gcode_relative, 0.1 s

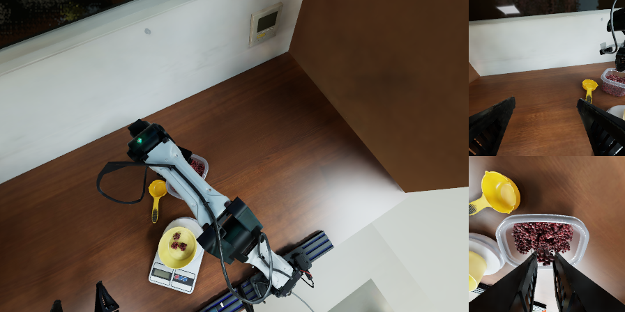R 434 -120 110, -1 -2 -100, 61 -79 1, 20. L 242 228 175, 99 -8 -11, -9 -99 -9, 96. Camera 229 -204 718, 26 -14 -95, -48 -88 0

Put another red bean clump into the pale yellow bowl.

T1 G91 G1 X0.0 Y0.0 Z0.0 A0.0 B0.0 C0.0 S18.1
T2 G91 G1 X0.0 Y0.0 Z0.0 A0.0 B0.0 C0.0 S95.8
